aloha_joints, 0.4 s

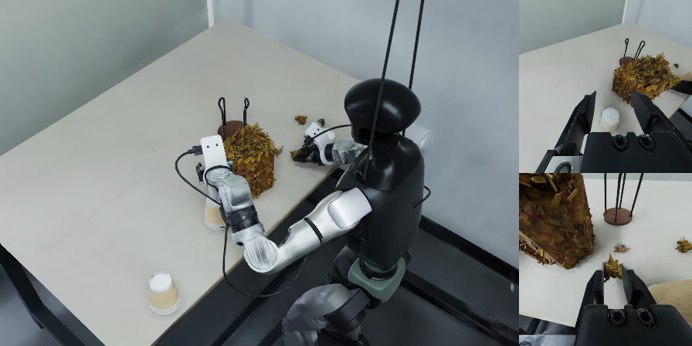R joints -3 0 5 -46 3 69 1, 290 -108 57, 85 14 -51, 17 -99 1, 22. L joints -44 73 1 -11 -70 64 -18, 345 171 210, 71 -50 -49, -57 -82 1, 49. Camera -321 786 1145, 44 -52 -73, -76 -65 0
[-0.760, 1.276, 0.016, -0.190, -1.214, 1.125, -0.307, 0.60, -0.049, -0.002, 0.080, -0.799, 0.045, 1.208, 0.023, 0.27]

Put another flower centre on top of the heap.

[-0.760, 1.276, 0.016, -0.190, -1.214, 1.125, -0.307, 0.61, -0.298, -0.156, -0.042, -0.810, 0.169, 1.330, 0.268, 0.21]
